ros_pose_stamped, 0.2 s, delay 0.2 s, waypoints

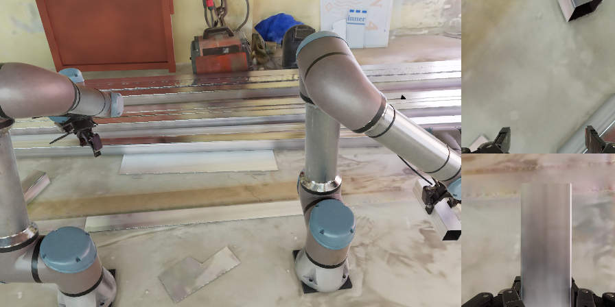R 98 -712 102, 0 1 -100, -8 -100 -1, 52. L 552 386 75, 0 0 -100, 76 65 0, 87. Camera -624 13 1000, 76 -9 -64, -12 -99 0
right_pose: {position: {x: 0.0976, y: -0.7118, z: 0.1022}, orientation: {x: -0.999, y: 0.039, z: -0.001, w: 0.003}}
right_gripper: {position: 0.0516}
left_pose: {position: {x: 0.5516, y: 0.3863, z: 0.0755}, orientation: {x: -0.420, y: -0.908, z: -0.001, w: 0.001}}
left_gripper: {position: 0.0871}

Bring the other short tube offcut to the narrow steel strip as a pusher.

right_pose: {position: {x: 0.0970, y: -0.7125, z: 0.1024}, orientation: {x: -0.999, y: 0.038, z: -0.001, w: 0.002}}
right_gripper: {position: 0.0110}
left_pose: {position: {x: 0.4627, y: 0.5358, z: 0.0711}, orientation: {x: -0.308, y: -0.951, z: -0.001, w: 0.001}}
left_gripper: {position: 0.0876}
